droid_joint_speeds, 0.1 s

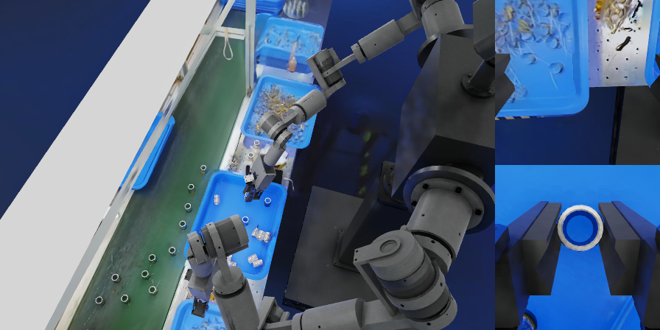R joints 148 -102 -136 -48 27 74 30, 437 47 32, 29 18 -94, 52 -85 -1, 21. L joints 49 68 -84 -110 -48 138 -50, 406 476 279, 2 -1 -100, 2 -100 1, 74. Camera 238 678 1275, 16 -52 -84, -95 -30 0

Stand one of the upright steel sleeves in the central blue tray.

[-0.01, 0.01, 0.00, -0.01, 0.00, 0.00, 0.00, 1.00, 0.00, 0.00, 0.00, 0.00, 0.00, 0.00, 0.00, 0.00]
